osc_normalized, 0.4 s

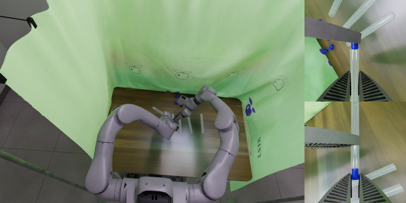R 533 -124 85, -21 52 -83, 87 -29 -40, 16. L 561 -47 108, 65 2 -76, -67 49 -56, 17. Camera -87 2 1334, 53 3 -85, 6 -100 0

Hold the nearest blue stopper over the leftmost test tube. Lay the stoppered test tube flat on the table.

[0.010, 0.035, 0.011, 0.013, -0.008, -0.002, 1.00, -0.003, 0.002, -0.002, 0.000, 0.000, 0.000, 1.00]
